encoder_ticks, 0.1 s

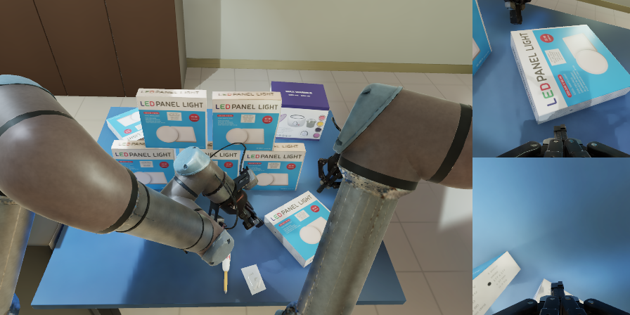R joints 63 -58 93 -100 -71 179, 575 -353 43, -21 48 -85, -53 -79 -31, 0. L joints 42 -59 117 -177 -114 202, 445 -143 44, 0 -59 -81, -97 -20 14, 0. Camera -116 -31 837, 72 -5 -69, -3 -100 4
2764,1388,3103,908,1243,4086,0,2529,1375,3380,33,754,4350,0

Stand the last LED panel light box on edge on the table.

2764,1393,3097,911,1244,4091,0,2529,1375,3380,33,754,4350,0
